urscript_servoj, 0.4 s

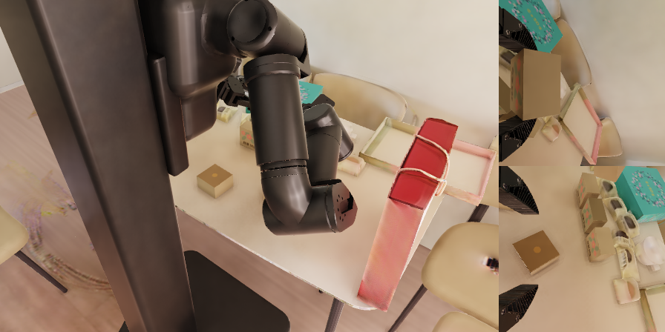R joints 31 -31 0 -139 -85 55 -48, 260 -149 187, 43 28 -86, 0 -95 -32, 99. L joints 6 43 -40 -132 21 29 23, 395 46 261, 81 -43 -39, -54 -82 -21, 86. Camera -519 -587 905, 61 47 -65, 61 -79 0
servoj([0.5364, -0.5443, -0.0023, -2.4285, -1.4750, 0.9670, -0.8338]) # right
rq_move(14) # right
servoj([0.0996, 0.7571, -0.7065, -2.3036, 0.3620, 0.5087, 0.4002]) # left
rq_move(47) # left

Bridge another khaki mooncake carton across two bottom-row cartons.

servoj([0.7355, -0.6372, 0.1781, -2.3846, -0.8311, 0.6626, -0.4107]) # right
rq_move(15) # right
servoj([0.0331, 0.6280, -0.5063, -2.3230, 0.6901, 0.8463, 0.4857]) # left
rq_move(53) # left
